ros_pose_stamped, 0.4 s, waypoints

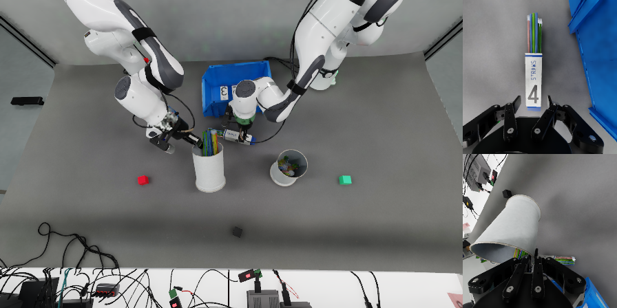R 505 -125 227, 14 44 -89, -49 -75 -45, 9. L 379 68 69, 1 2 -100, -97 25 0, 67. Camera 801 35 941, -34 -4 -94, 0 100 -4
right_pose: {position: {x: 0.5052, y: -0.1253, z: 0.2273}, orientation: {x: -0.934, y: 0.267, z: -0.007, w: 0.236}}
right_gripper: {position: 0.0088}
left_pose: {position: {x: 0.3794, y: 0.0678, z: 0.0691}, orientation: {x: -0.611, y: 0.792, z: 0.006, w: 0.008}}
left_gripper: {position: 0.0666}

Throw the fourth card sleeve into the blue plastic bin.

right_gripper: {position: 0.0003}
left_pose: {position: {x: 0.3827, y: 0.0584, z: 0.0637}, orientation: {x: -0.604, y: 0.797, z: 0.001, w: 0.000}}
left_gripper: {position: 0.0656}
